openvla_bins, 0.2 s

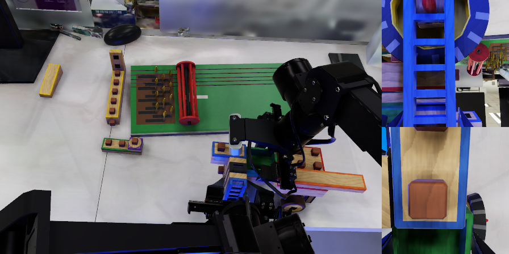R 136 70 651, -32 53 78, 6 -81 58, 64. L 84 107 627, 2 -42 91, -99 -10 -2, 44. Camera 700, 5 -57 -82

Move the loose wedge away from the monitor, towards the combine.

128 128 128 128 129 126 189 127 137 109 128 128 128 129
